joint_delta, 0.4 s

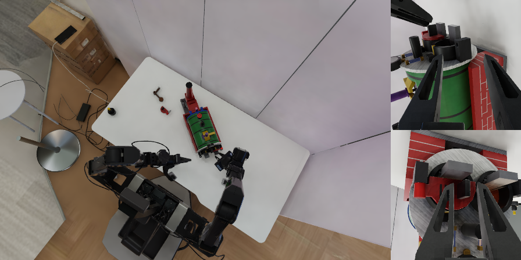R joints 11 126 -68 11 32 123, 387 -165 100, 20 58 -79, -96 28 -4, 22. L joints -52 125 -33 -64 -3 89, 275 -38 117, 50 -73 -47, -29 37 -88, 39. Camera 165 -159 1323, 22 14 -97, 53 -85 0

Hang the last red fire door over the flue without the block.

R451356574540453262501 L614497493557483315501
